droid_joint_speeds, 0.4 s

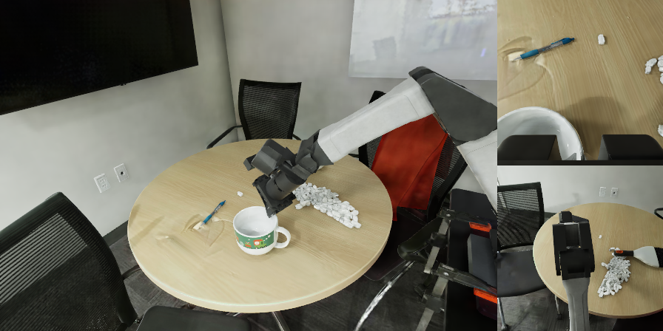R joints 16 126 91 -19 21 28, 510 105 80, 63 -20 -75, -31 -95 -1, 8. Camera 214 567 548, 53 -69 -49, -82 -56 -10

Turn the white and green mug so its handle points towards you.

[0.06, 0.06, 0.13, -0.20, 0.17, 0.26, 1.00]
